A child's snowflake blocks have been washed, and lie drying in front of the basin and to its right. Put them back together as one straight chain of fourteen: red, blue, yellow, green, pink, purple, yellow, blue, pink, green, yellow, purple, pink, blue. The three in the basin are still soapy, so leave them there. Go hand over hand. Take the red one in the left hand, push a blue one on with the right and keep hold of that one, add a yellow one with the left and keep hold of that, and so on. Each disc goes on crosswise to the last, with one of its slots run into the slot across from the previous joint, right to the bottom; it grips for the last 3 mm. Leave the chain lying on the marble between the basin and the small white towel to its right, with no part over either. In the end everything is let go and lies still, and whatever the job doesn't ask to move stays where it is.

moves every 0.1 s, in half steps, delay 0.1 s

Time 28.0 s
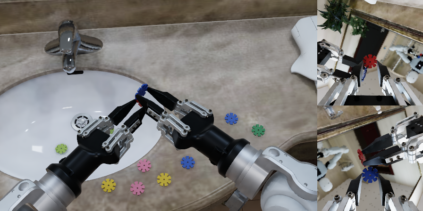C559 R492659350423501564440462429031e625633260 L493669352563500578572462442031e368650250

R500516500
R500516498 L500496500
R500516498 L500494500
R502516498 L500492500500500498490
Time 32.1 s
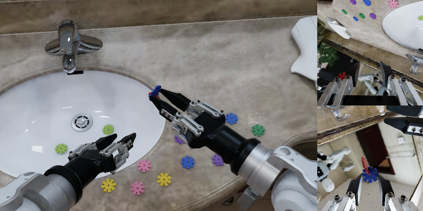C559 R499665354423500564441462429031e626635257 L487691346541557571588456484044e371651256

R534500520 L528588489459490521500
R534500520 L530586490459490521500
R534500520 L528586489457490523500
R535500523 L523586491457490523500
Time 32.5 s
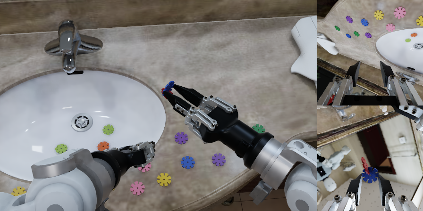C559 R505666357423501564441461429031e627634255 L495702345529578556593463503044e387656273

R535500523 L519586492459490521500
R533500522 L513590492459490521500
R532500520 L509592491459490523500
R530498518 L503592490459490523500e570472555
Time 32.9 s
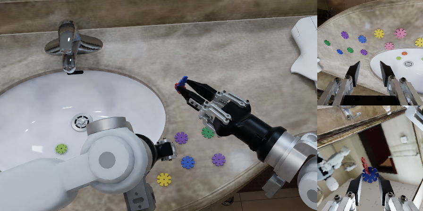C559 R512667361423501564441461429031e627633255 L503713344517592536595475519044e404657286

R528498518 L499594490457490521500e566462553
R517496512 L482566498476494517500
R513494510 L476564495478496517500
R513492508 L480570485472496517500e537476525
